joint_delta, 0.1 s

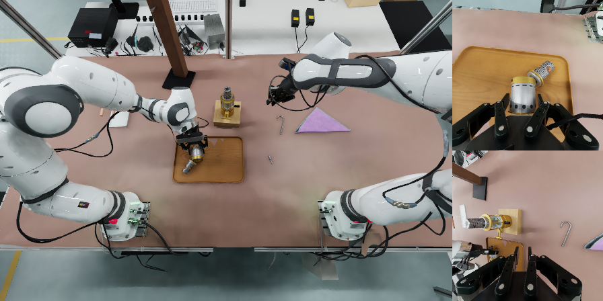R joints 19 -1 11 -132 34 140 7, 451 -189 225, -1 40 -92, 0 -92 -40, 23. L joints -11 26 -29 -131 -14 132 143, 275 185 31, -49 -6 -87, -13 99 0, 68. Camera -53 17 935, 35 1 -94, -1 -100 -1

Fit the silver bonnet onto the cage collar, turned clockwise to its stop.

R500500500500500500500499 L502501499503497499502501
